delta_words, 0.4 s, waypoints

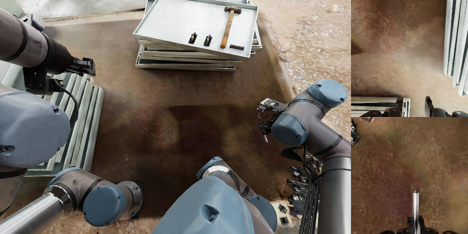R 380 635 213, 0 100 0, -100 0 -4, 7. L -288 349 318, -1 89 45, -100 -3 4, 31. Camera 750, -3 91 42, 100 3 0

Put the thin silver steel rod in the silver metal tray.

R left 12 up 85 away 134 cw 7 close 7 L right 0 open 1
